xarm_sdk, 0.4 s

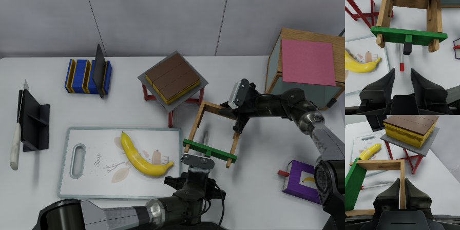R 419 -123 125, 24 70 -67, 94 -33 0, 10. L 218 -49 98, 47 -14 -87, -24 -97 2, 38. Camera 5 4 999, 41 2 -91, 2 -100 -2
right.set_servo_cartesian([418.6, -122.9, 125.1, 179.8, -47.6, 70.9])
right.set_gripper_position(84)
left.set_servo_cartesian([218.1, -49.1, 97.7, 178.5, -29.0, -13.1])
left.set_gripper_position(322)

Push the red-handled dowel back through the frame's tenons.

right.set_servo_cartesian([418.6, -122.9, 125.1, 179.9, -47.6, 70.8])
right.set_gripper_position(0)
left.set_servo_cartesian([215.1, -46.7, 73.6, 179.5, -27.2, -12.3])
left.set_gripper_position(324)
